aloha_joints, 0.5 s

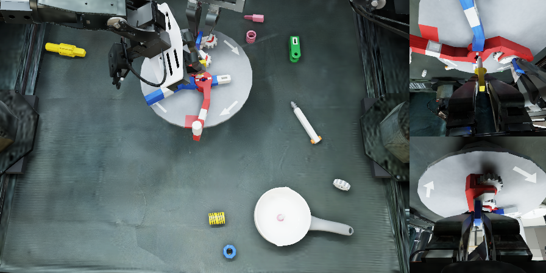R joints -35 35 -27 36 94 70, 152 -1 155, -59 16 -79, -26 -96 0, 8. L joints 8 5 10 4 47 173, 82 -7 185, 11 -47 -88, 97 24 0, 7. Camera -263 -23 776, 33 1 -95, 2 -100 0
[0.147, 0.079, 0.169, 0.068, 0.822, 3.014, 0.11, -0.607, 0.607, -0.470, 0.637, 1.644, 1.228, 0.12]

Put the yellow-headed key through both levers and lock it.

[0.136, 0.089, 0.165, 0.077, 0.813, 3.004, 0.00, -0.607, 0.607, -0.470, 0.637, 1.644, 1.228, 0.00]
